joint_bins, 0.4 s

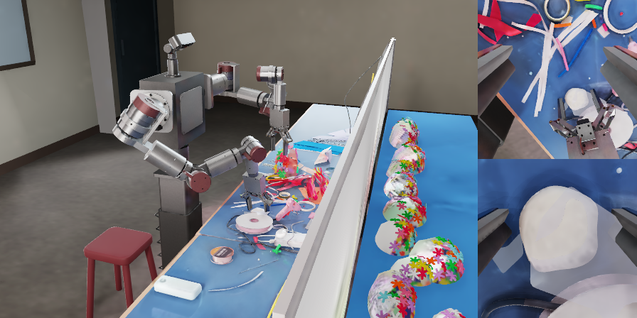R joints 144 -103 -106 -57 20 97 -35, 335 -10 8, 5 26 -96, 97 -23 -1, 74. L joints 2 93 -36 -71 -73 119 -143, 375 154 234, 1 1 -100, 86 -52 0, 66. Camera 842 -1681 888, -32 88 -34, 94 34 0

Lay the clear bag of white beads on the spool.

127 128 128 128 128 127 128 227 128 128 128 128 128 128 128 204
